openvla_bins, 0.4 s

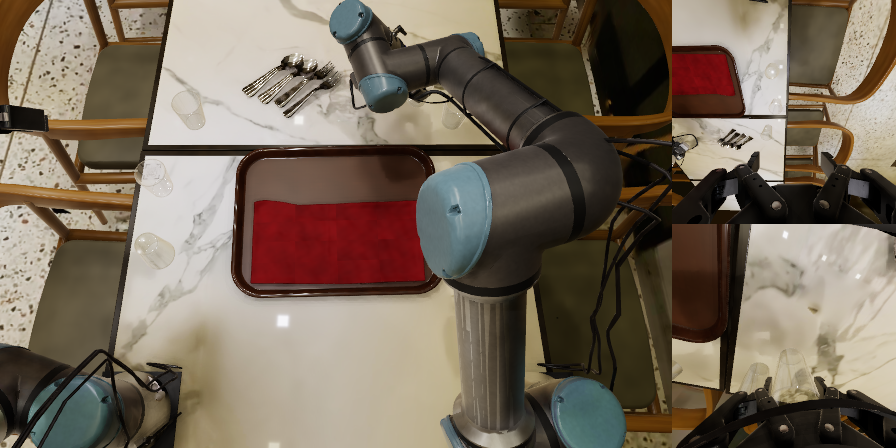R 188 -318 1072, 54 10 84, -36 -87 33, 65. L -444 -138 650, 1 -14 99, -100 1 1, 87. Camera 978, 0 -35 -94

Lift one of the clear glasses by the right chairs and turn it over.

128 123 113 128 128 128 70 128 128 128 128 128 128 254
